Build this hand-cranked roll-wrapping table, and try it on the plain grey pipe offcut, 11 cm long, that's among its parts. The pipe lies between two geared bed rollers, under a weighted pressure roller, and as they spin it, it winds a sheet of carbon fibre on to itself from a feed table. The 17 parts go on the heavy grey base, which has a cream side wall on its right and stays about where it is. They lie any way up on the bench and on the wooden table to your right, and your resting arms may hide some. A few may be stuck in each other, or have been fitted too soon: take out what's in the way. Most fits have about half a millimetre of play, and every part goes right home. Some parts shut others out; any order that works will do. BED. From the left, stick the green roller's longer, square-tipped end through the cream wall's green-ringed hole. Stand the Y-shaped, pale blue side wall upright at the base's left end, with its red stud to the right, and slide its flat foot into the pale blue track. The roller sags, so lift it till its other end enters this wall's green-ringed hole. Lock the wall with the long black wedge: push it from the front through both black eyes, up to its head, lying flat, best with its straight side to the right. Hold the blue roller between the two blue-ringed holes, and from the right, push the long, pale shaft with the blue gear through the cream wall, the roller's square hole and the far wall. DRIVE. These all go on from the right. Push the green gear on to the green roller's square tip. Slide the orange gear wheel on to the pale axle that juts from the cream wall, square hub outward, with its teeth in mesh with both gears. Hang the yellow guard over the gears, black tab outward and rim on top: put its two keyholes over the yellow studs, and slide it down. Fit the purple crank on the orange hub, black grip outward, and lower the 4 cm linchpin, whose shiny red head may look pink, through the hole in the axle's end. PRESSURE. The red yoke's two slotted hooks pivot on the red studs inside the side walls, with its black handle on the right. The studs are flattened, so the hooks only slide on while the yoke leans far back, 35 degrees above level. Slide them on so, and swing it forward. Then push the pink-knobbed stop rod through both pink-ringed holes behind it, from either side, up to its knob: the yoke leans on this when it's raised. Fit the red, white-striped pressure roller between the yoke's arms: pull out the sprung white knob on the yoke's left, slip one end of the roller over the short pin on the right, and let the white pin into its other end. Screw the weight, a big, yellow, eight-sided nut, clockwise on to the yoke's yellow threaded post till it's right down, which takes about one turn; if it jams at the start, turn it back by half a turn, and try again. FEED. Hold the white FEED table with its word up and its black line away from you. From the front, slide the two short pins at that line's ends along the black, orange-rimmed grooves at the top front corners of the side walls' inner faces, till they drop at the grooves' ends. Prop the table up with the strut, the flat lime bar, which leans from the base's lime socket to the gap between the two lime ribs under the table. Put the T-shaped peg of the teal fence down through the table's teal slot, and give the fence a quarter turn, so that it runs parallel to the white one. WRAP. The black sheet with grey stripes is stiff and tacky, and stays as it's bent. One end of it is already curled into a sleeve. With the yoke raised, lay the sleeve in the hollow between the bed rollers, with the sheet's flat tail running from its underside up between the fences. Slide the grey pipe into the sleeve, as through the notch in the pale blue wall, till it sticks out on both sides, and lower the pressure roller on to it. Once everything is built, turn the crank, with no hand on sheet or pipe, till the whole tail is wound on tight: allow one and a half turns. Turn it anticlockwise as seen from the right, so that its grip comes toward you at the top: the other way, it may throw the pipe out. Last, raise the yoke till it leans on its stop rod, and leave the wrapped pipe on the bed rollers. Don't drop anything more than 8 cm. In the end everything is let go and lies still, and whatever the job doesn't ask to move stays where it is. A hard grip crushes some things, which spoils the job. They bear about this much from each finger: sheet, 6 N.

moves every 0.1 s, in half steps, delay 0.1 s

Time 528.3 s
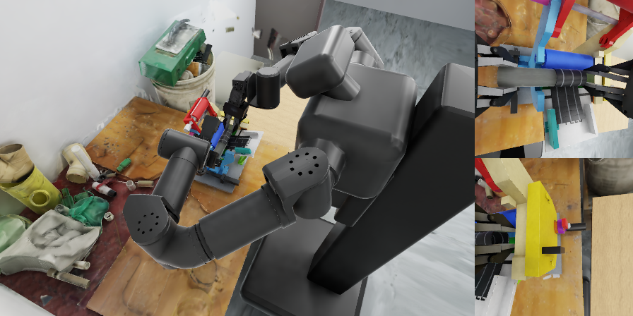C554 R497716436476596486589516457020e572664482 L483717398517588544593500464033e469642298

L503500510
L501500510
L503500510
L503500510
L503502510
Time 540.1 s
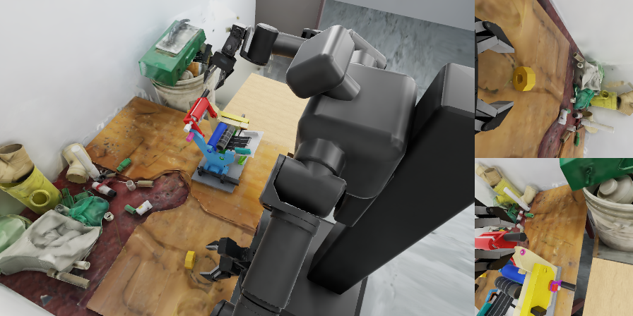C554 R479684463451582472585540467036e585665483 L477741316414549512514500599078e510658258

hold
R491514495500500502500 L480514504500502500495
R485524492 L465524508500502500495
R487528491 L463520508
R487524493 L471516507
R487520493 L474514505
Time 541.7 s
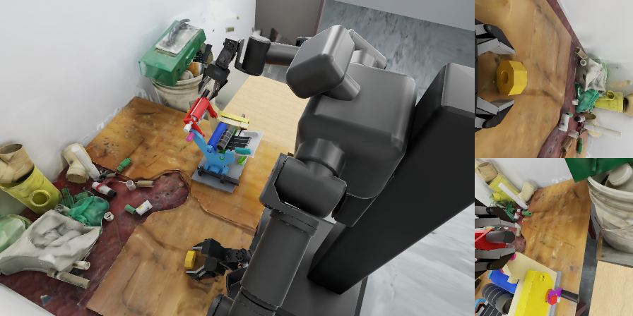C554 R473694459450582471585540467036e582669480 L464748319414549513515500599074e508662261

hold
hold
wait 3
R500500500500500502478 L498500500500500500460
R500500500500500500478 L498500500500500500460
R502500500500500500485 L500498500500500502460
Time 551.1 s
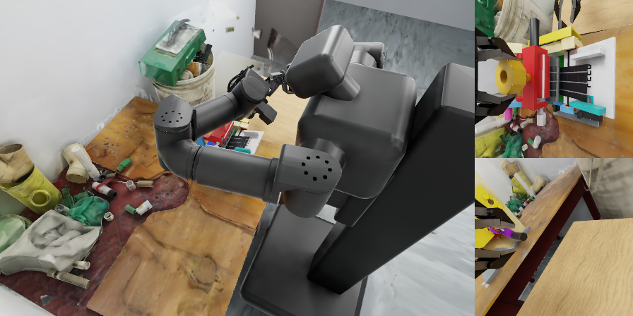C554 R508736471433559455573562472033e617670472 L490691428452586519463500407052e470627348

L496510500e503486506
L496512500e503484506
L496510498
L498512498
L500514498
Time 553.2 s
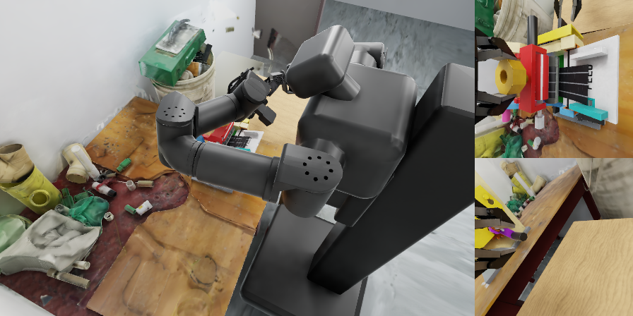C554 R508736471433559455573562472033e617670472 L489692428451585519464500407052e470625349

L498504498
L500504500
L502504500
L504504500
L506504497e503490506
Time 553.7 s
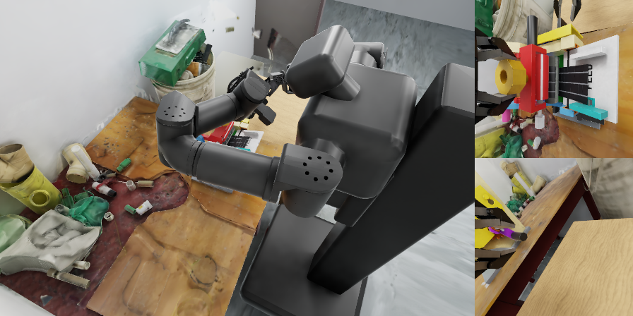C554 R508736471433559455573562472033e617670472 L489692428451585519464500407052e470625349

L504504496e502490504
L503504494
L501506492
L497506490
L495506492
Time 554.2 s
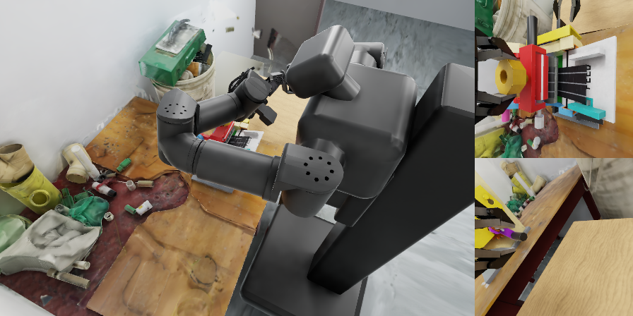C554 R508736471433559455573562472033e617670472 L490692428451585519463500407052e471624349

L493506495
L494504501
L494504503
L496502504
L503502506
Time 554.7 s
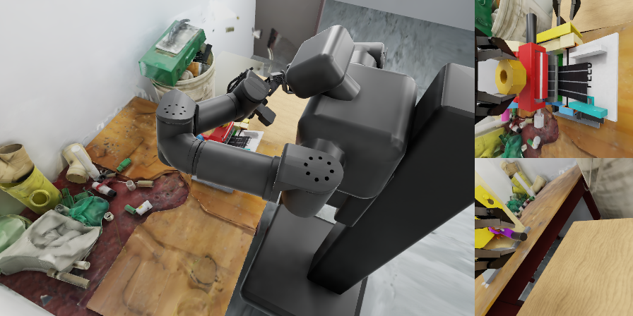C554 R508736471433559455573562472033e617670472 L489693428451585519464500407052e470624349

L502506502
L502510498
L500510496
L500506498
L500504498
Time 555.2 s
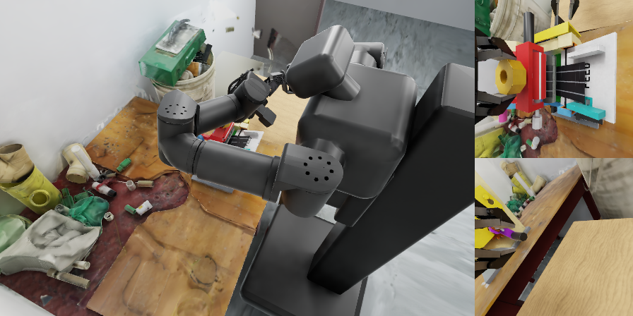C554 R508736471433559455573562472033e617670472 L489694428451585518463499407052e471624350

hold
hold
hold
hold
L500502502498532498505
L505502506496564498500
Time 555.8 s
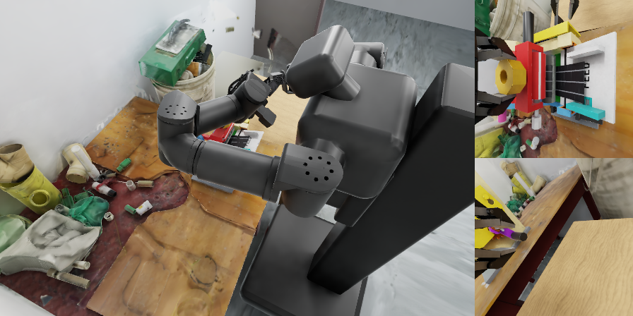C554 R508736471433559455573562472033e617670472 L490695428454586523455499411052e470623347

L502500504498572498500
L502500504500574500500e486474447
L502500502500574500500e491476457
L504500502498572498500
L504500502498572500500
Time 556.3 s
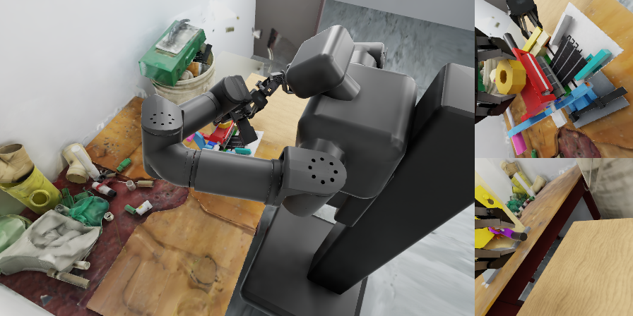C554 R508736471433559455573562472033e617670472 L491695429479586546408499461052e467616336

L504500500498572500500
L504500500498572498500
L504500500498572498500e499498494
L504500498500572498500e498506496
L504498500500570498500
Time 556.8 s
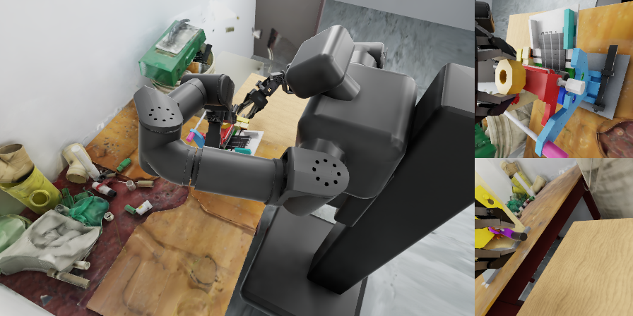C554 R508736471433559455573562472033e617670472 L493695429514587548405499530052e467610335

L504500498498570500500
L504500498500572500500
L504500498500572500500
L504502496498572500500
L502502496498572498500e501528528
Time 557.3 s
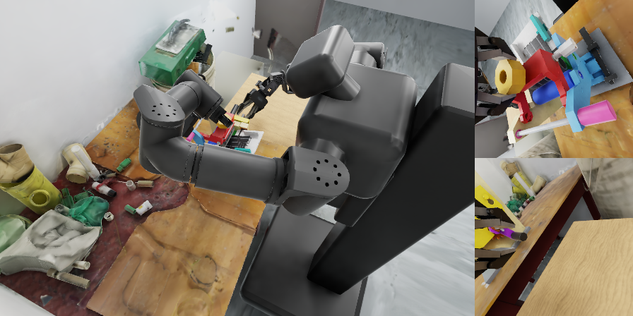C554 R508736471433559455573562472033e617670472 L494695428541587527445499584052e468612338

L502504496500572498500e502542532
L504504498500572496500
L504502498498572498500
L504502502500542498500
L504500504500510498500
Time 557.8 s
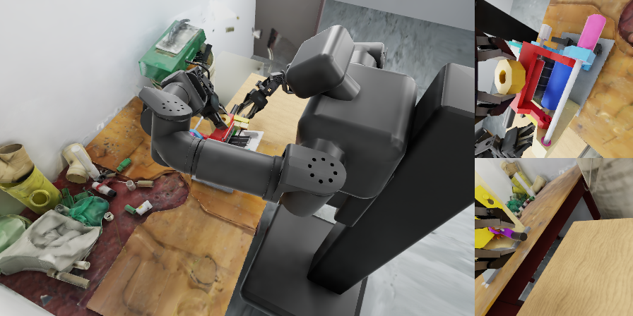C554 R508736471433559455573562472033e617670472 L494696426550587499502501600052e469618346

hold
L502498502
L502498502
L502498502
L502498502
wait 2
L502498502500500500527
L502498502500500500527
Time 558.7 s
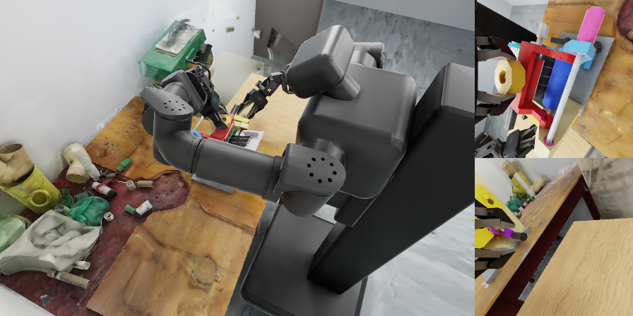C554 R508736471433559455573562472033e617670472 L494695427550587499502501600059e470619347

L498502500500500500519
L498504498500500500505
L498504498
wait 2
L498502500502466502500
L498500504504432504500
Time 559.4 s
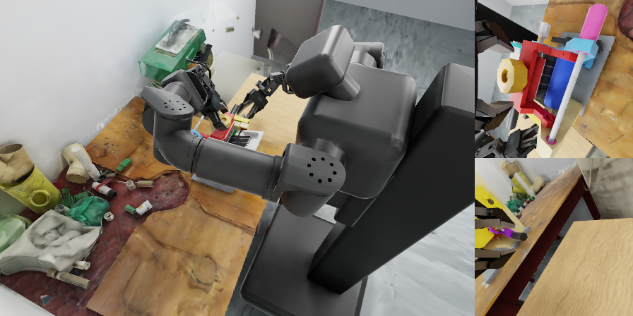C554 R508736471433559455573562472033e617670472 L494696428550587505491499600078e469618345

L500496496502424504500
L504494498502426502500
L502494500502426502500
L500494500502426500500e491518471
L502494502502426498500e491536477
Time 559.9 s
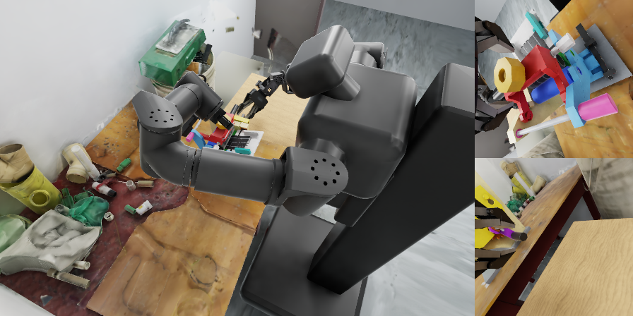C554 R508736471433559455573562472033e617670472 L493696429531587538427496568078e467615334

L504496504504426498500
L504494504504426498500
L502496502504430498500
L502498500502456498500
L502500498502452496500
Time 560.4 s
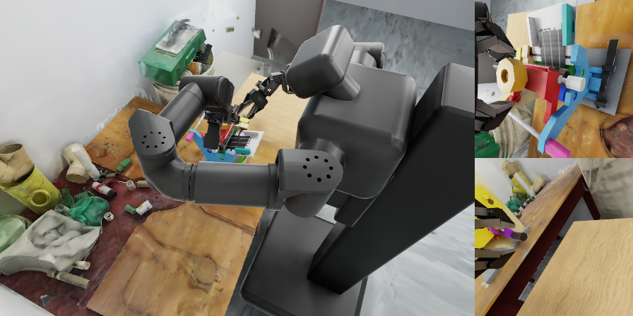C554 R508736471433559455573562472033e617670472 L492695429503586551401496513078e465625332

L496498500504430498500
L500504496502424498500
L503506494502426496500
L508506495502426496500e514572517
L510504497502424496500e519578528
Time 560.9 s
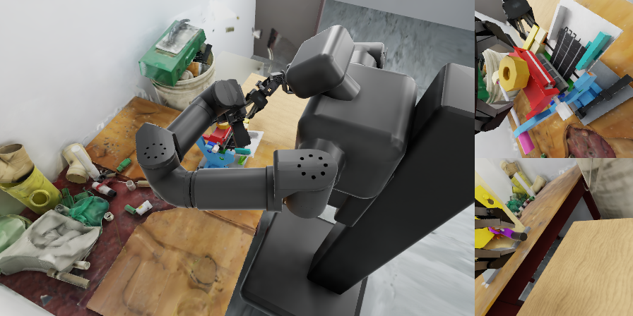C554 R508736471433559455573562472033e617670472 L488695429467584543416496445078e466635332

L516504500504458496500
L516504502502494496500
hold
hold
hold
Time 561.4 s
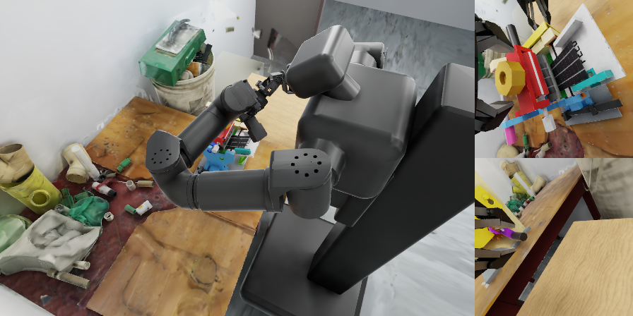C554 R508736471433559455573562472033e617670472 L491696429463585537427498431078e468643335

hold
L498498500500500500495
L498498500500500500495
L498500500500500500490
L500500500500500500490
L500500498500500500490
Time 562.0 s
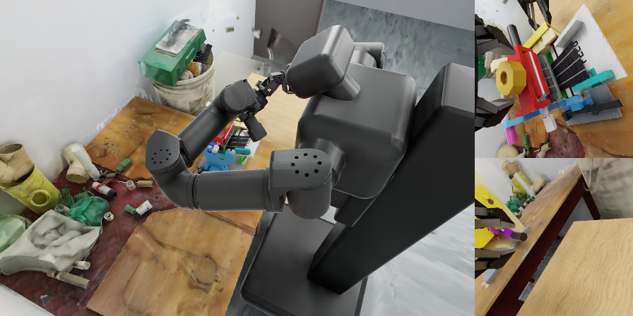C554 R508736471433559455573562472033e617670472 L490695429463585538427498431068e468642335

L500500498500500500490
L500500500500500500490
L502500500500500500490
L502500500500500500490
L502500500500500500490
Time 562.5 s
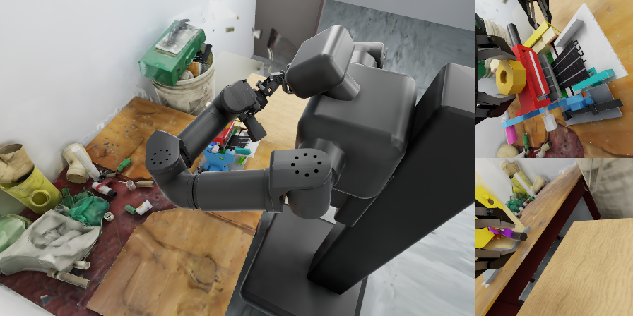C554 R508736471433559455573562472033e617670472 L490695428462585537427498431052e468642335

L502500502500500500490
L502500502500500500495
L502500502500500500495
L502500500500500500495
L502500500500500500505
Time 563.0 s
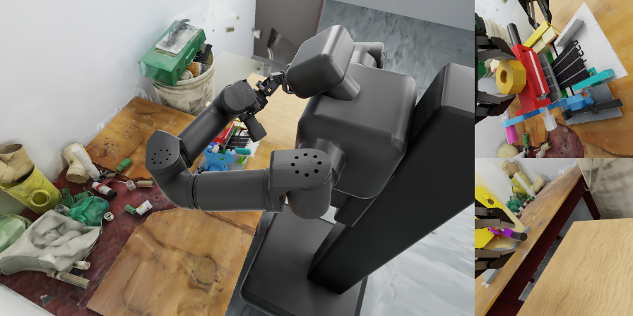C554 R508736471433559455573562472033e617670472 L490695429462585537428498431052e468641335

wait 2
L502502502498530500500
L504504504496560498500
L502504502496570496500
L502504500498568498500
L504502498498568498500
L504502498496568498500
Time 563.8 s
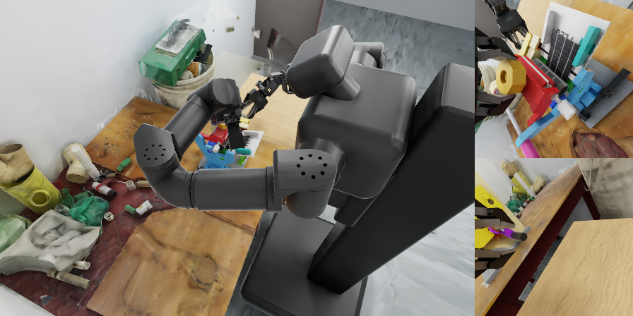C554 R508736471433559455573562472033e617670472 L492696430491586551401498486052e466632332

L504502498496568498500
L504502498498568500500e500492502
L504500496498568500500e500492500
L506500495498566500500
L503502494498568500500
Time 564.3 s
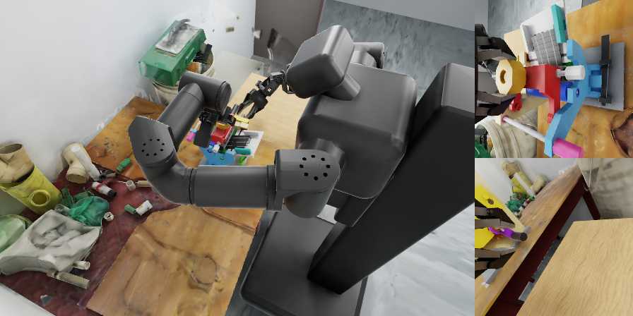C554 R508736471433559455573562472033e617670472 L493696429523587545412499548052e465627332

L503502494498570500500
L501502494498570500500
L501502494498568500500
L501502494498568500500
L499502494498568500500
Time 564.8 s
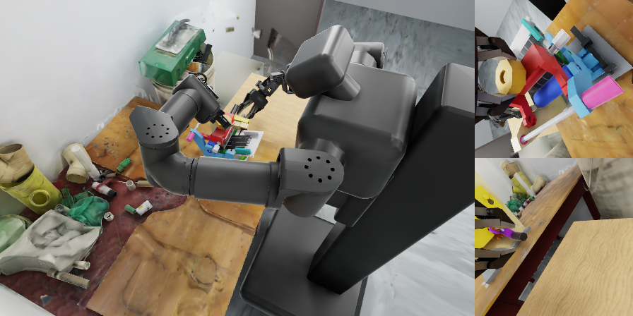C554 R508736471433559455573562472033e617670472 L494696428545587520460499592052e466623336

L499502494498568500500
L501502494498568498500
L502502498498538498500
L500502500498508498500
hold
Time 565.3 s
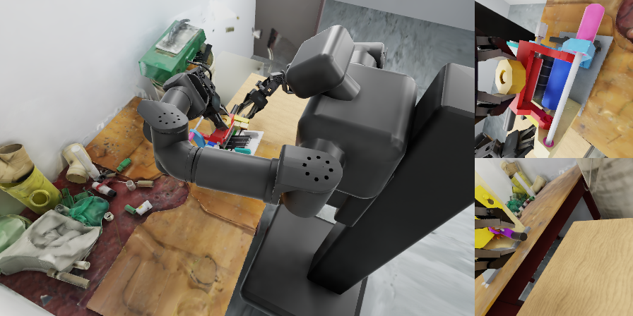C554 R508736471433559455573562472033e617670472 L494697426549587499502500600052e469625345

hold
hold
L500500500500500500527
L500500500500500500527
L498500500500500500519
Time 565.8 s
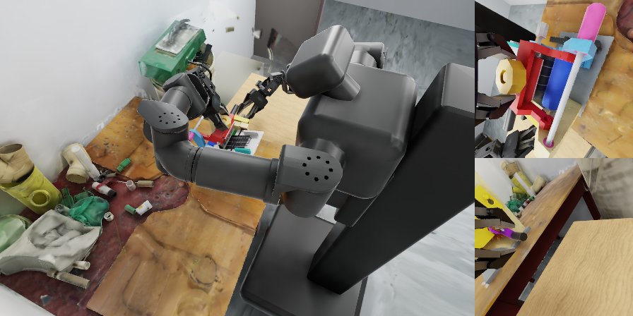C554 R508736471433559455573562472033e617670472 L494697426549587499502500600074e469625345

L498500500500500500505
hold
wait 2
L500500504502464502500
L503500506506428503500
L500496498504420504500
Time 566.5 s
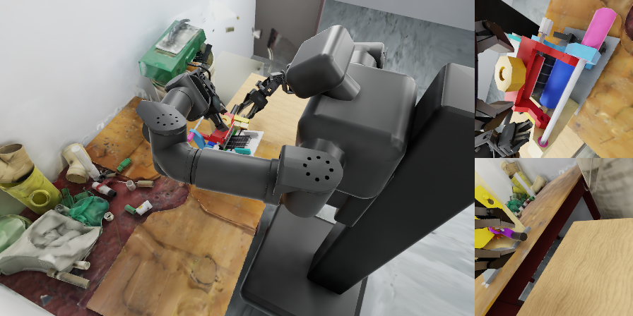C554 R508736471433559455573562472033e617670472 L494697428547587514475498597078e468625341

L500494498502420502500
L500494500502420500500
L498494500504420500500
L500496500504420500500
L502494504504430498500
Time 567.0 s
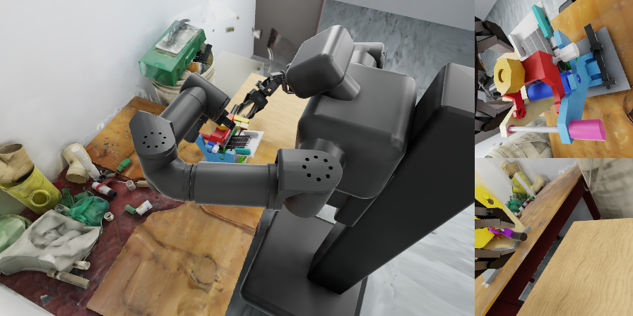C554 R508736471433559455573562472033e617670472 L493697429522587544414495552078e466627332

L502494502504454498500
L498496502504446498500e508560501
L492498503504424498500e510564499
L498500500502446496500e508546501
L500502498500474498500e504524502
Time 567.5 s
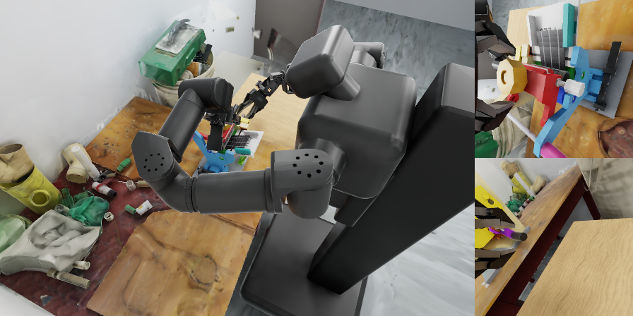C554 R508736471433559455573562472033e617670472 L492696429499586552400496505078e467638332

hold
hold
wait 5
L500500500500500500495
L500500500500500500495
L500500500500500500490
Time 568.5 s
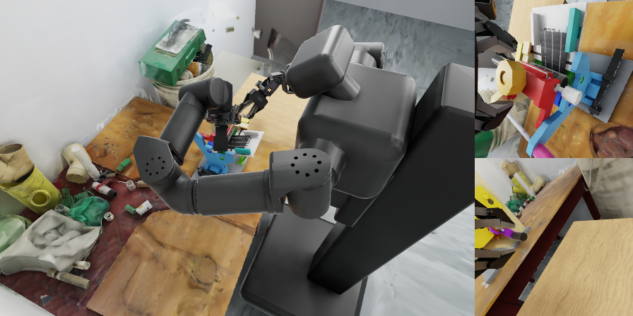C554 R508736471433559455573562472033e617670472 L492697429498586552400496503075e467641332

L500500500500500500490
L500500500500500500490
L500500500500500500490
L500500500500500500490
L500500500500500500490
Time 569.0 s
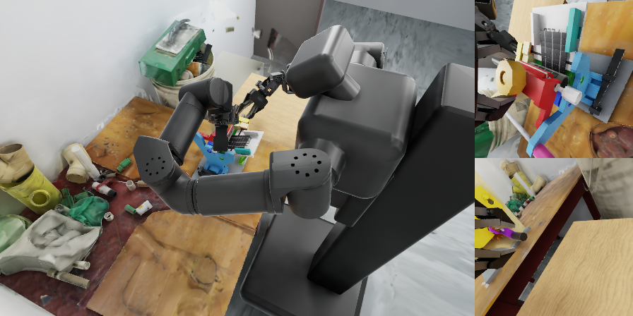C554 R508736471433559455573562472033e617670472 L492697429498586552400496503058e467641332

L500500500500500500490
L500500500500500500490
L502500500500500498490
L502500500500500500495
L502500498500500500495
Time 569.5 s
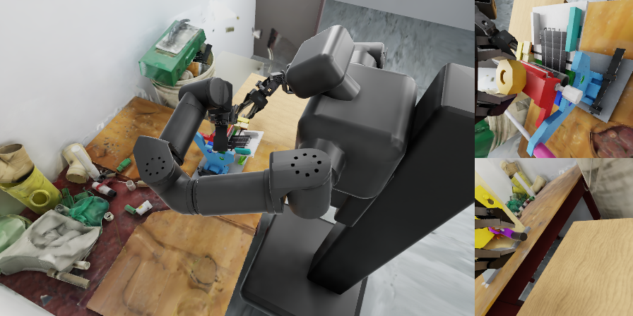C554 R508736471433559455573562472033e617670472 L492696429498585552400496503052e467640332

L502500498500500500495
L502500500500500500505
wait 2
L504500500498532498500
L506502499496562496500
L504502498496566498500
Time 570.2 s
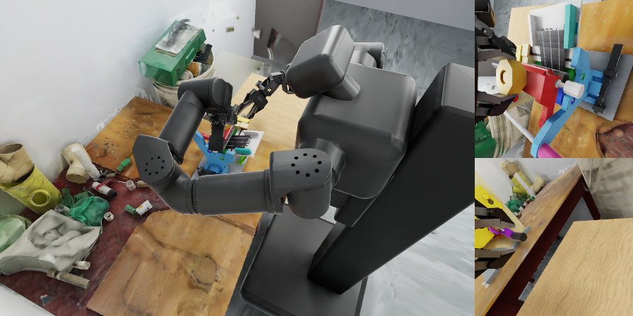C554 R508736471433559455573562472033e617670472 L493697430509586551402497522052e467638332

L502502496496548502500
L501502494496556502500
L503502494496568502500
L501502494498576502500
L501502494498574502500
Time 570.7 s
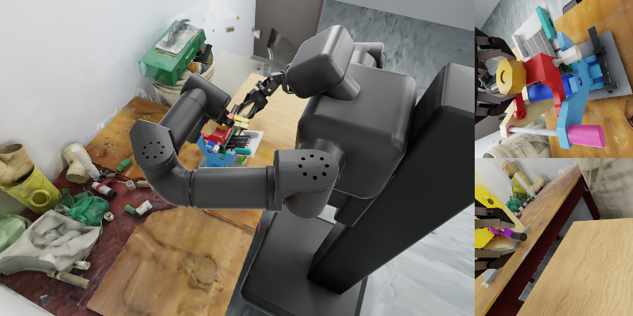C554 R508736471433559455573562472033e617670472 L494697429535587536430498572052e466629333

L501504494496572502500
L499504494496572500500
L499502494498572500500
L499502494498572500500
L500502496498574500500
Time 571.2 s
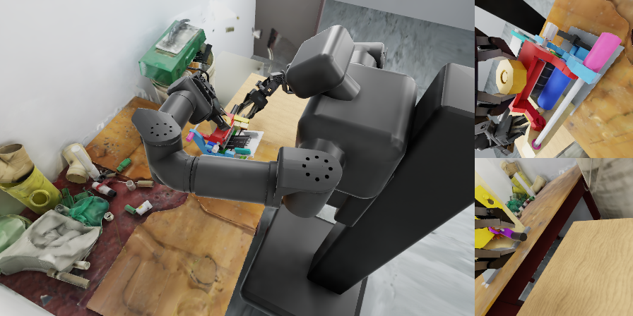C554 R508736471433559455573562472033e617670472 L494697426549587505490499600053e467626340

L504504500498544500500
L502504504500510500505
L500504504
L500504504
L500504504
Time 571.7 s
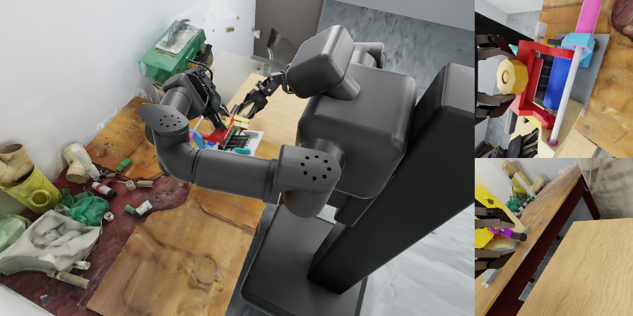C554 R508736471433559455573562472033e617670472 L494697426549587495510500600056e469628346

L500504502
L498504502
L498504504
L498504502
L498502502
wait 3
L498502502500500502527
L498502502500500502527
